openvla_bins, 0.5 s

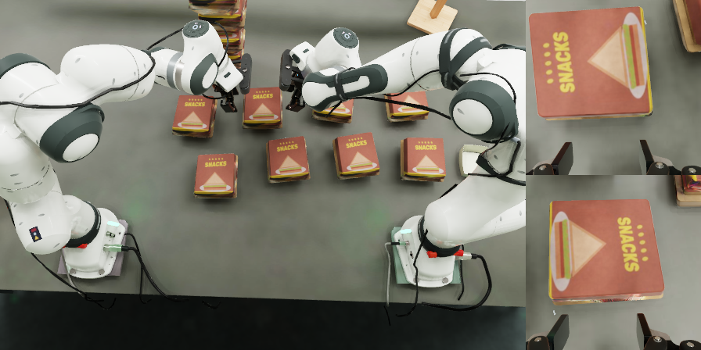R 88 -253 1265, -35 26 90, 6 -95 30, 64. L -95 -244 1266, 21 35 91, -5 94 -35, 64. Camera 1242, 0 -33 -94

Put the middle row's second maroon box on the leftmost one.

128 128 128 128 128 128 183 128 129 129 128 128 128 182
